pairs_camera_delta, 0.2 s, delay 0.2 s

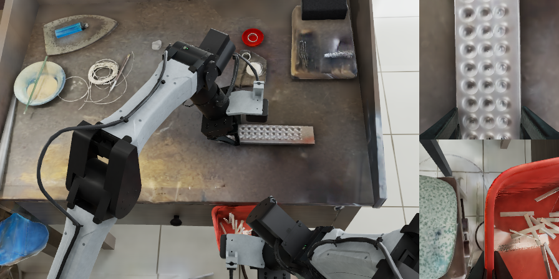R 83 235 884, -39 30 87, 2 -94 33, 5. L 56 -18 946, 46 50 73, -8 85 -53, 48. Camera 859, -9 -44 -89

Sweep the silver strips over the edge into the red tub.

R: position x=-3 y=-9 z=-2 rotation rx=+2.0 ry=-0.2 rz=+0.5 grip=-5 | L: position x=+1 y=-40 z=-4 rotation rx=+4.1 ry=+2.0 rz=-3.8 grip=-43
